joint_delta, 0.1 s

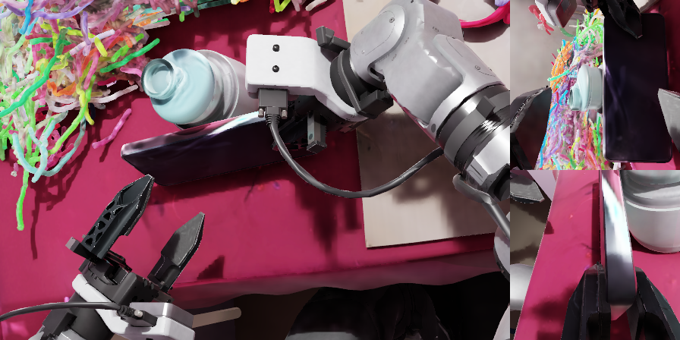R joints -48 -14 39 29 19 24 65, 236 73 46, -25 84 -47, 93 8 -36, 13. L joints 35 28 27 -22 43 -53 -12, 176 156 108, 78 -57 -27, -35 -4 -94, 79. Camera 128 -212 721, 10 42 -90, -7 -90 -43

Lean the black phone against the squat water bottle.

R495508504527494481506487 L500500500500499500499501
